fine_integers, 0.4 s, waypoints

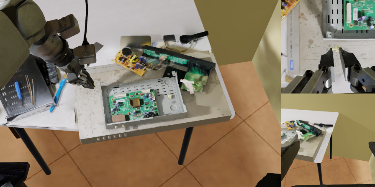R 420 -332 227, 93 26 -27, 27 -96 0, 100. L 646 157 94, 4 -35 -94, -99 -11 -1, 10. Camera 106 86 887, 53 -6 -85, -12 -99 0
42019,-33180,22698,-23621,-3265,-17897,10040,64592,15684,9448,21410,-19252,3967,1027

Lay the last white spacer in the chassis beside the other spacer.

42019,-33180,22698,-23621,-3265,-17897,10040,63357,3317,9498,25697,-13964,4789,0
